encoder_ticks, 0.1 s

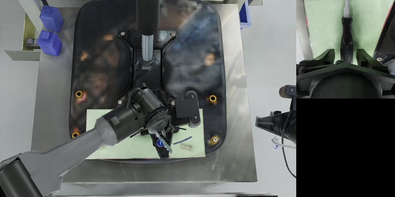R joints -6 55 -42 1 54 -1, 225 -322 126, 48 -6 -88, 12 99 0, 23. L joints -55 104 -85 -7 65 33, 209 -44 83, 2 -22 -97, 100 9 0, 38. Camera 27 3 919, 30 0 -95, -2 -100 0
1976,2671,1567,2059,2658,2033,23,1424,3235,1083,1966,2786,2420,38

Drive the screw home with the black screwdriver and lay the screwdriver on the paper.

1976,2671,1567,2059,2658,2033,24,1423,3254,1086,1976,2777,2411,38
